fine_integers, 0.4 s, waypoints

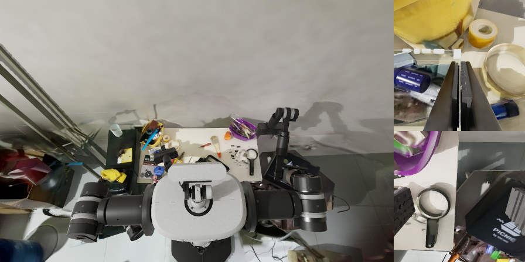R 494 -434 143, 6 0 -100, 1 -100 0, 80. L 464 223 68, 71 24 -66, 32 -95 0, 2. Camera -149 -2 1327, 51 0 -86, -3 -100 -2
49366,-43419,14323,-31359,-155,-864,8000,46395,22253,6799,-27097,-4455,-12280,166

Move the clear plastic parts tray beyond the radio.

49367,-43420,14323,-31352,-159,-864,8000,51558,8031,7498,-28250,-912,-13191,0
